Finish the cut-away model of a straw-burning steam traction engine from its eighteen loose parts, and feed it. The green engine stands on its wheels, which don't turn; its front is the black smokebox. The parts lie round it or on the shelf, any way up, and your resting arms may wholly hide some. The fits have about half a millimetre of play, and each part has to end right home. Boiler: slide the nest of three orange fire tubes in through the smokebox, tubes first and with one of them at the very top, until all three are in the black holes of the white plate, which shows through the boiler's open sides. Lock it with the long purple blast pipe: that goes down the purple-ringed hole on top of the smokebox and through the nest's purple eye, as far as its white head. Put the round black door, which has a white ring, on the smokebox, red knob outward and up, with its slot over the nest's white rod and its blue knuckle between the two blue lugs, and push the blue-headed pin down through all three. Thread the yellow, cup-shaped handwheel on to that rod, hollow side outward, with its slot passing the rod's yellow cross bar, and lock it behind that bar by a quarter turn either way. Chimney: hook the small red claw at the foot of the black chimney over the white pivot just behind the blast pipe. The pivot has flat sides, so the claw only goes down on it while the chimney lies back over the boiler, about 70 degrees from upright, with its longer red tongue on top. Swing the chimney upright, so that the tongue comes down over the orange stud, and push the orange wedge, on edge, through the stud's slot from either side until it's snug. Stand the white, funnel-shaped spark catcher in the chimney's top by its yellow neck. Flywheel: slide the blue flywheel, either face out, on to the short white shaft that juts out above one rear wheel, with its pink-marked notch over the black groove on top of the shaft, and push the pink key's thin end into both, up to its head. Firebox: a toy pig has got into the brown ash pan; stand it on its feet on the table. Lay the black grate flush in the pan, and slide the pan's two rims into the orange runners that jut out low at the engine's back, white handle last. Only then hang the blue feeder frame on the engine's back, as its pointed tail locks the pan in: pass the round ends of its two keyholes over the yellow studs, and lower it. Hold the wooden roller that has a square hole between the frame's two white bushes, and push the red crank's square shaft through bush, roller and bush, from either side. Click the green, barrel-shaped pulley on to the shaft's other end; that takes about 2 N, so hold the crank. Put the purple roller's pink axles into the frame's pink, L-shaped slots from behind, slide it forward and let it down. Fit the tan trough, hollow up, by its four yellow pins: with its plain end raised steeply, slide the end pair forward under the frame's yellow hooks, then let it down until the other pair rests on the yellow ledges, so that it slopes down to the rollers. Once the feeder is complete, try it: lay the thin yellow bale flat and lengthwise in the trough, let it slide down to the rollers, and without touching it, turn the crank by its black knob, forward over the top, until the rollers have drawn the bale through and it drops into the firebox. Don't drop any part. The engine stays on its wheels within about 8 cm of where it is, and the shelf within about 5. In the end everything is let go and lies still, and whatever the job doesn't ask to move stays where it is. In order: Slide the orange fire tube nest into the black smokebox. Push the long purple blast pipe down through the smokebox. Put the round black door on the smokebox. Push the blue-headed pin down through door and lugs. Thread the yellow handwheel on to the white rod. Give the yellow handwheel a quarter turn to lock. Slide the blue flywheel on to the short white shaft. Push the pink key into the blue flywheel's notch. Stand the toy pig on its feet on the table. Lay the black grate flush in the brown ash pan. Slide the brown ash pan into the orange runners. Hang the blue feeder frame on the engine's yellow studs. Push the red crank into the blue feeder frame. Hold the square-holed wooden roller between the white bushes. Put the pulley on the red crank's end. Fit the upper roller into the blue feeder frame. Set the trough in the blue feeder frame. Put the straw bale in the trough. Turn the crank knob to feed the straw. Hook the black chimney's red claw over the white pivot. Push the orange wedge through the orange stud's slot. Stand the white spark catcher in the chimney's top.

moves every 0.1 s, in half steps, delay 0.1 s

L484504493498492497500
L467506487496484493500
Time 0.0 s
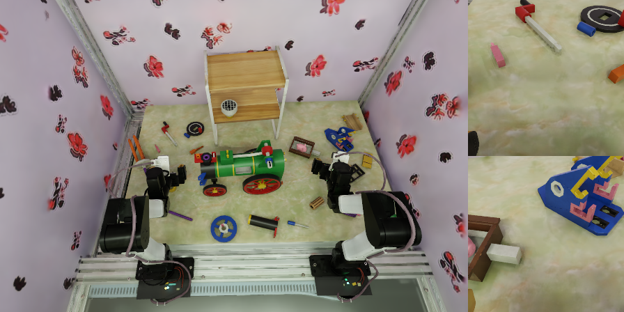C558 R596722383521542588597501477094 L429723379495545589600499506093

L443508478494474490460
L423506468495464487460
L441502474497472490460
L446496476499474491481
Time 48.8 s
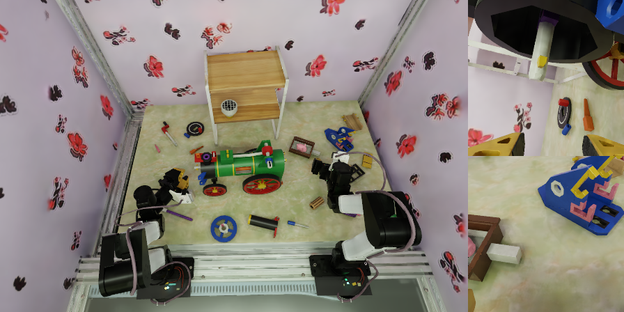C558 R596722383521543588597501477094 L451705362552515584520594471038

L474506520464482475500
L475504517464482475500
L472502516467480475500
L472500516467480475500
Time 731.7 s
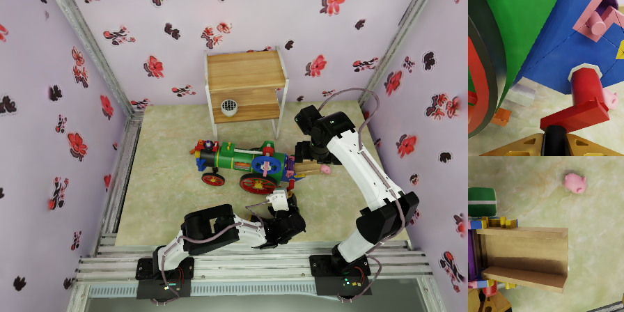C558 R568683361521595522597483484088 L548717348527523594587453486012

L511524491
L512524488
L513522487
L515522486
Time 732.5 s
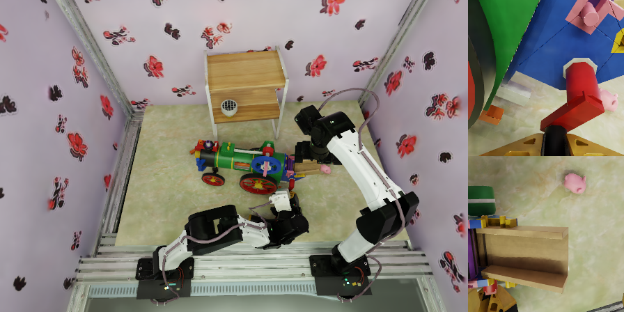C558 R568683361521595522597483484088 L550718348525522594588453488012

L511520487498506504500
L511520487498506504500
L511520487497506502500
L511520487498506504500
L511520487498506504500
L511520487498506504500
L507514489497502506514
L504508491499500510500
L507500491499500505496
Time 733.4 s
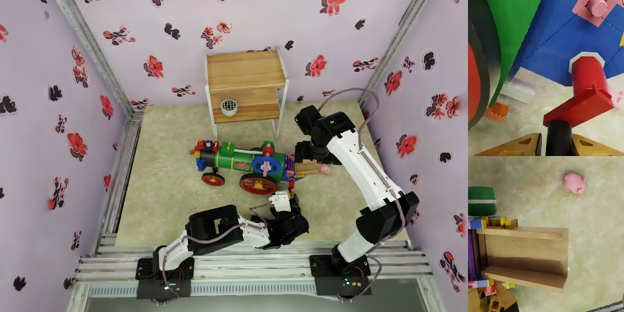C558 R568683361521595522597483484088 L548724348522526594592462489025

L517470493501500490488
L521458492503502482514
L524456493506502478520
L521454488506502478512
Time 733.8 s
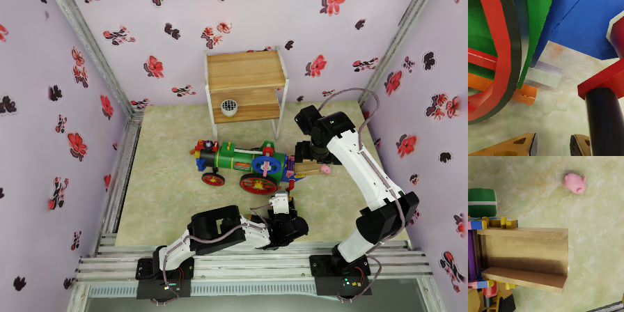C558 R568683361521595522597483484088 L546726347520529594594467490033

L518452483506500478500
L512450472505500481500
L505446462504498484500
L510426434504502479500
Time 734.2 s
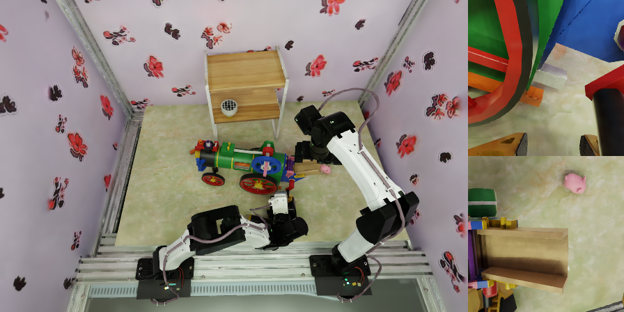C558 R568683361521595522597483484088 L544726347517528595595468493034

L514408406503508473500
L520410419502508471500
L522414450503506470500
L518426480503502470500
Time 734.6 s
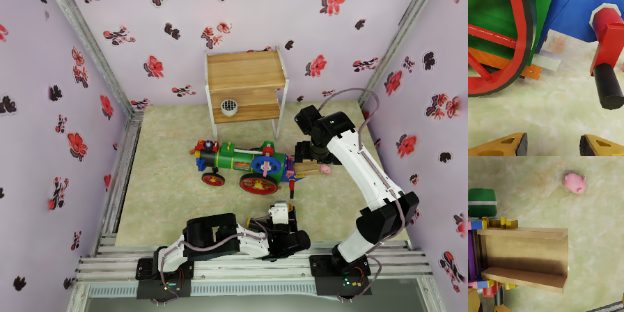C558 R568683361521595522597483484088 L544723336520528594594469489034

L517434490503500473500
L518434492503500473500
L520432491503502473500
L521436492503502473500
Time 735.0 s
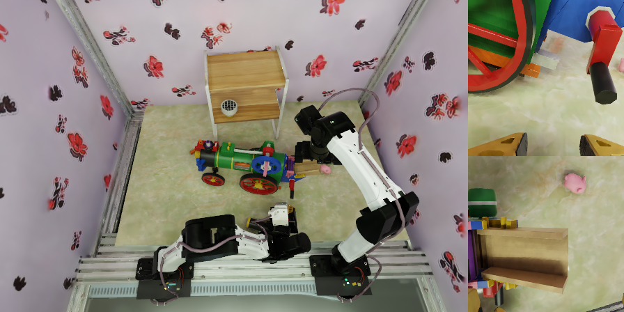C558 R568683361521595522597483484088 L544721336520528594594467490034

L519448496503502477500
L516468495502502483500
L513486495501502490500
L510494494
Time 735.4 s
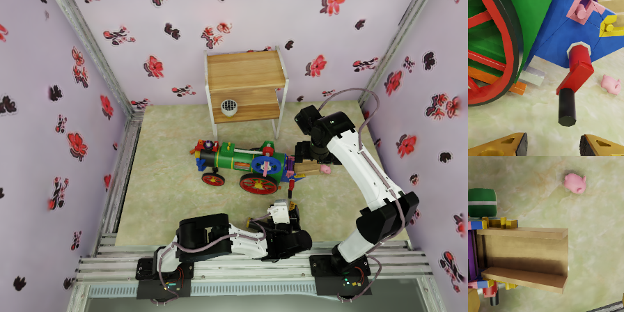C558 R568683361521595522597483484088 L545715336522525594591460490034

L509496495
L505498497
hold
hold
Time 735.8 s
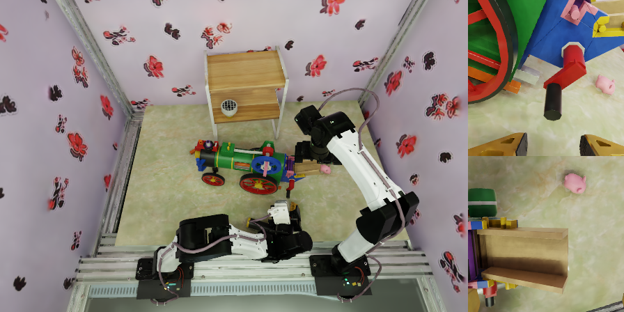C558 R568683361521595522597483484088 L546715335523524594590458489034

hold
hold
hold
hold
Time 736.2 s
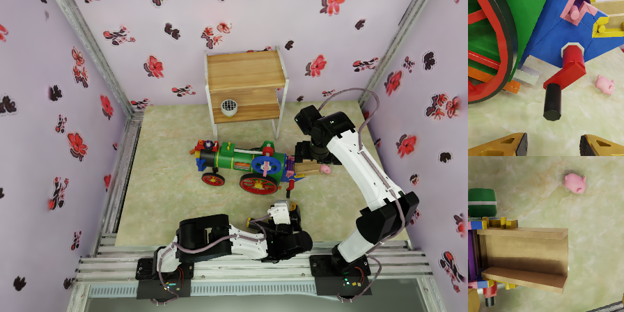C558 R568683361521595522597483484088 L546715335523524594590458489034

hold
hold
hold
hold
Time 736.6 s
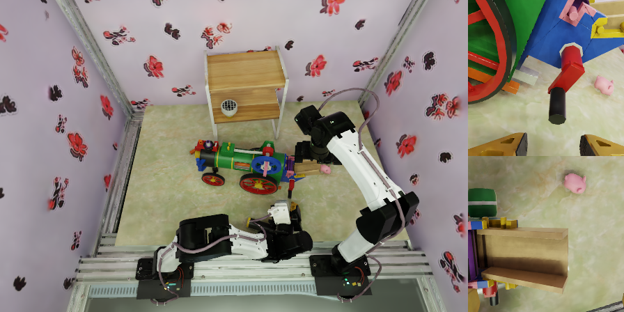C558 R568683361521595522597483484088 L546714335523524594590458489034

hold
hold
hold
hold
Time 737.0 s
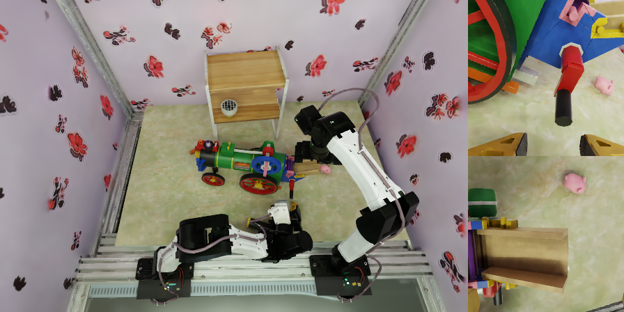C558 R568683361521595522597483484088 L546714335523524594590458489034

hold
hold
hold
hold
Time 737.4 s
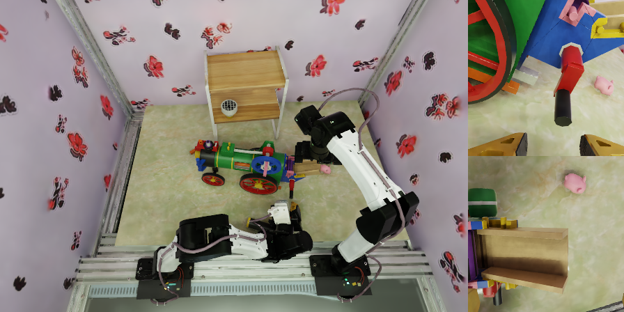C558 R568683361521595522597483484088 L546714335523524594590458489034

hold
hold
hold
hold
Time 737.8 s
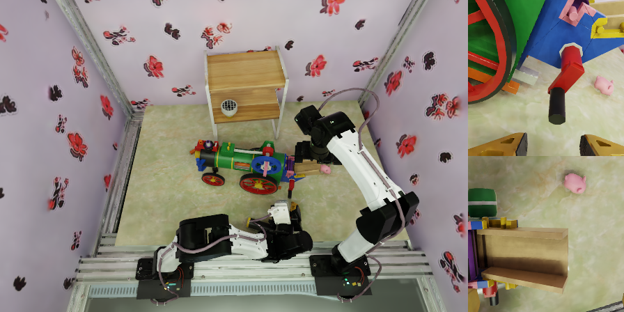C558 R568683361521595522597483484088 L546714335523524594590458489034

hold
hold
hold
hold
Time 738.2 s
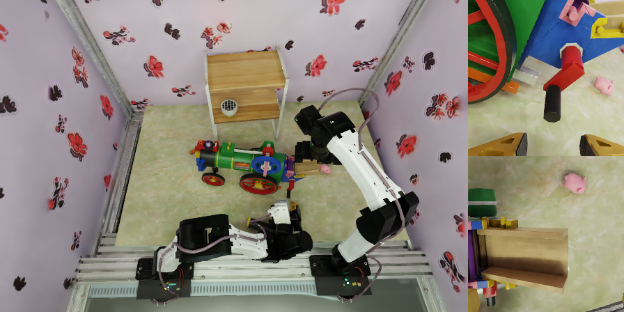C558 R568683361521595522597483484088 L546714335523524594590458489034

hold
hold
hold
hold
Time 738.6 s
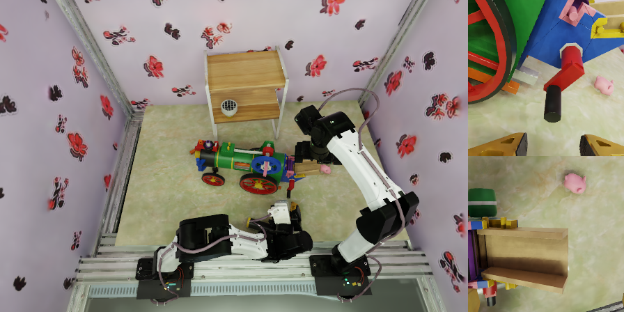C558 R568683361521595522597483484088 L546714335523524594590458489034

hold
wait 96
R490500492499490503500 L490498503496506505500
R482500481498480504500 L479496508493512511500
R473498462496468505500 L451486511490516518500
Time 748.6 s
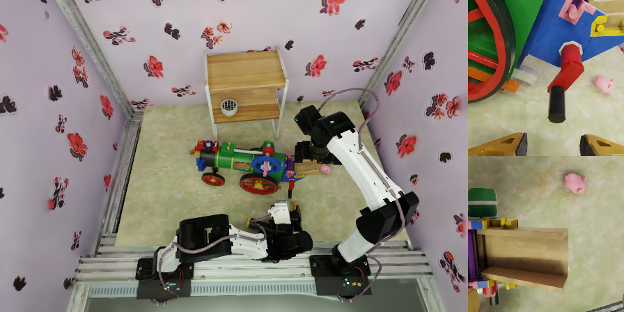C558 R567683360520595522597482486088 L546716335525526593590459487034

R467496443497458506500 L425466514490516522500
R475490450500466507500 L437452516494512513500
R475486450502464508500 L437444516493512511500
R472492449502462508500 L431458513491516517500
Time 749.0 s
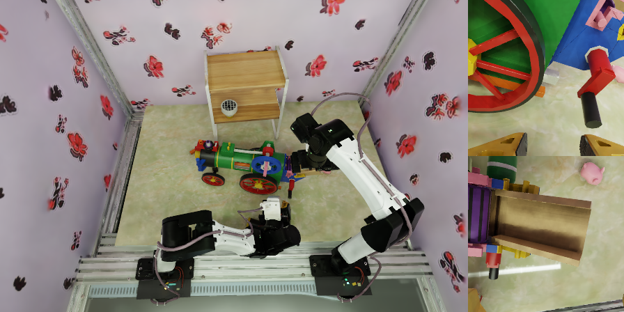C558 R563683353515596523599483504088 L537712337528532590593466484034

R475498457500468507500 L436474510492514518500
R470498453500464507473 L431466513492514518500
R467500452502462508473 L429466509492516518500
R472502456501468506485 L436474505493514516500
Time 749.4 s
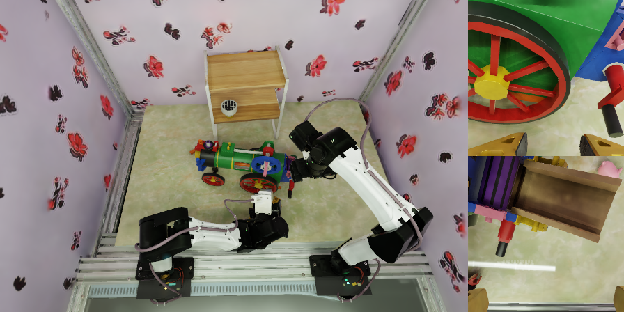C558 R559683346511597524596484522063 L527709339530539587594474479034

R469504455502466508500 L431468508491516517500
R466506458503464510500 L428470508491518519500
R469508463501468509500 L436480505491516517500
R464510463502466511500 L431474506491516517500
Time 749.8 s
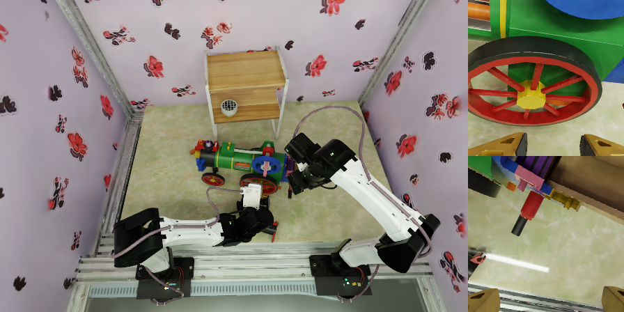C558 R555685339505597525591485538062 L517703341531545584595480475034

R459514462503462510500 L429476502491520519500
R464514466503468510500 L437484500491518517500
R459518466504464511500 L431476501491518517500
R453522467505462513500 L429478498490522518500
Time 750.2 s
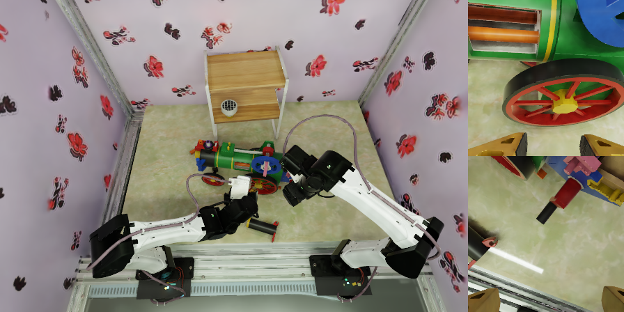C558 R550687334500597525584487552062 L508699343533551580594485470034

R460518472504468511500 L442486497490518515500
R454522474503464512500 L438478497492520514500
R448528475504462514500 L437476495490524515500
R455524475503468512500 L449476495493520511500
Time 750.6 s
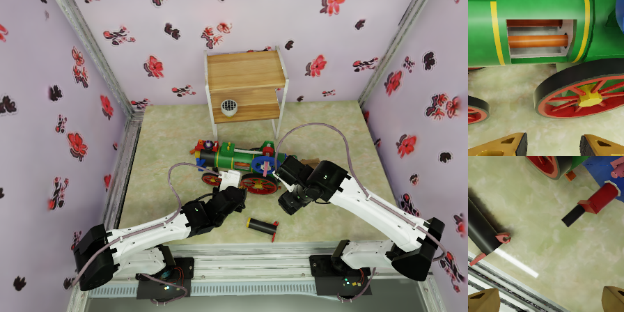C558 R545692329494597525574487566062 L498697344533558574593491465034

R450530474504464514500 L445462497493522509500
R445534477505460516500 L447452496493526509500
R454528481504466514500 L460452498498522504500
R447532480504464514500 L453444500499522503500
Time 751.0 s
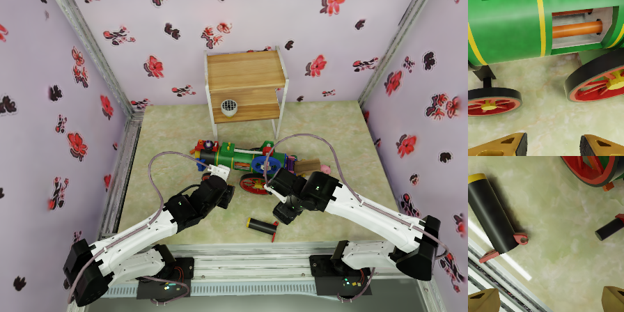C558 R539699324489597522561489579062 L486694347532564569592495462034

R439538480505460516500 L451446496499526505500
R449534481504466514500 L461452497499522503500
R451532485504468514500 L459442505505516501500
R452528489504470514500 L466440509510514501500
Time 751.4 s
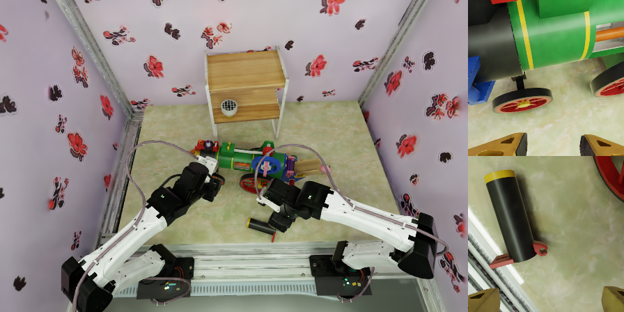C558 R534705322483596522549489587062 L479690348533568565590498457034

R454534485503470512500 L459436517512508500500
R457532486502472511500 L461436521516506500500
R465522493501480509500 L482448508512508497500
R473524490500482507500 L496462500511508496500
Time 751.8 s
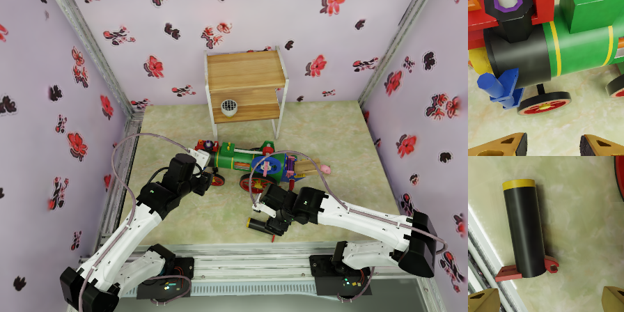C558 R530709320479595521538489592062 L471685352530568567591501458034

R481528488498484504500 L504468495510508494500
R487534482497484502500 L505470497510506494500
R488530484496484500500 L503468498510506494500
R486526485497486502500 L503468498512506493500
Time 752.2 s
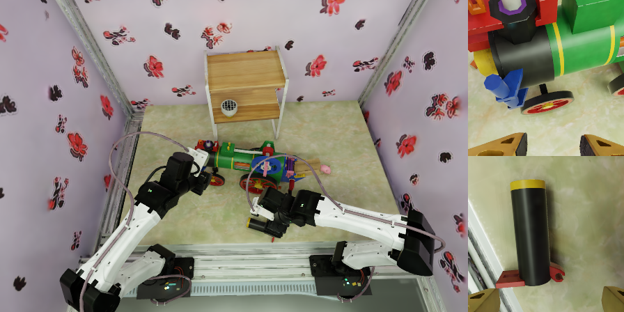C558 R529713319479596519533488594062 L472684351531569566590502456034

R486522488497486502500 L503468501510504494500
R487524487497488502500 L503474501510502494500
R489524486497488502500 L505484504507502496500
R489522486497488502500 L503494505
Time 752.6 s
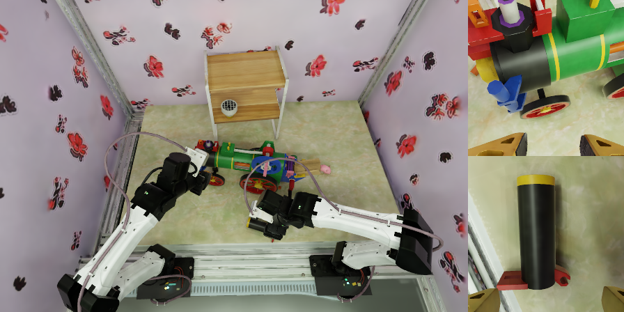C558 R529716318479596518529488595062 L472681350534566567589501454034

R488516488497490502500 L501496506
R489510493496494505500 L501496506
R490508492496494505500 L503496505
R491506493496496505500 L502498503
